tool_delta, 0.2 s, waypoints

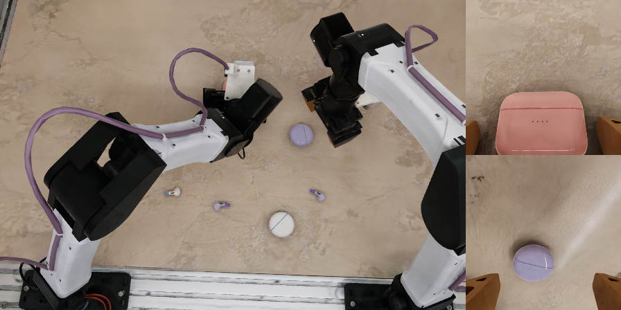R 188 727 309, -3 100 -4, 44 -3 -90, 66. L 13 788 402, -1 65 76, 100 4 -2, 82. Camera 802, 1 95 31, 100 -1 0

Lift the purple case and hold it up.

R500500500500500500501 L503500488499498502501
